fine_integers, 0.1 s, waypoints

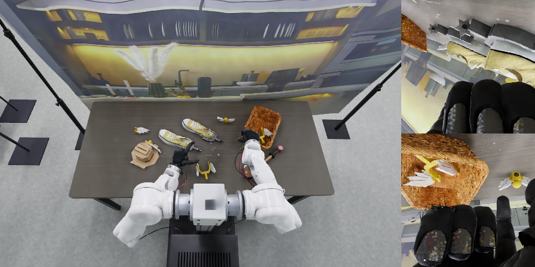R 442 -220 177, 33 54 -77, -82 57 5, 27, tips 2 -140 202, 4 -170 195, 2 -128 109, 15 -127 98, 24 -125 89. L 369 67 87, 21 -89 -41, 98 20 6, 90, tips -63 99 195, -53 221 192, -18 123 105, -6 123 92, 0 126 80. Camera -151 42 1347, 47 -2 -88, 0 -100 2
44192,-21992,17693,-11433,22399,4729,2732,174,-14007,20165,405,-16975,19499,229,-12847,10943,1513,-12700,9778,2430,-12515,8937,36864,6729,8726,13466,15951,-8084,9000,-6326,9941,19488,-5259,22087,19201,-1812,12267,10484,-605,12285,9239,-29,12594,8007

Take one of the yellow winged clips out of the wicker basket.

46680,-26515,16325,-9546,25114,3311,2787,173,-14006,20165,405,-16975,19499,229,-12847,10943,1513,-12700,9778,2430,-12515,8937,36864,6729,8726,13466,15951,-8084,9000,-6326,9941,19488,-5259,22087,19201,-1812,12267,10484,-605,12285,9239,-29,12594,8007
